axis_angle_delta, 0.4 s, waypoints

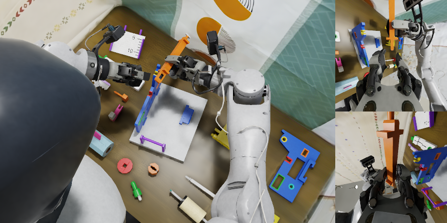R 497 47 249, -8 97 -22, -3 -22 -97, 25. L 407 74 277, 54 -62 -57, 7 -64 77, 24. Camera 113 -203 1105, 28 19 -94, 55 -83 0

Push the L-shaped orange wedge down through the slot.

right position: 0.0 -3.7 -0.8; rotation: -0.40 0.27 -0.88 11.8; gripper: 0.0
left position: -0.7 1.9 -4.6; rotation: 0.97 0.16 -0.20 11.0; gripper: 3.1
